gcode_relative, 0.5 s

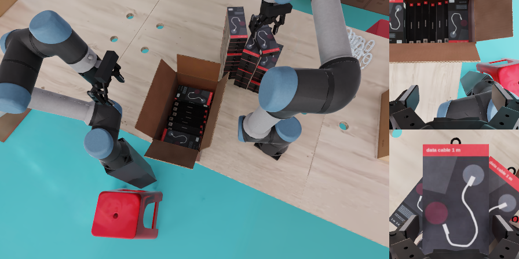R 399 -343 330, -24 -4 -97, -16 99 0, 85. L 104 255 436, -8 -25 -97, -94 34 -1, 85. Camera -308 15 1122, 35 -2 -94, -8 -100 -1

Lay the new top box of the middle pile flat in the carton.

T1 G91 G1 X0.3 Y-0.5 Z-1.3 A0.2 B0.2 C0.0 S55.0
T2 G91 G1 X0.0 Y0.0 Z0.0 A0.0 B0.0 C0.0 S85.0
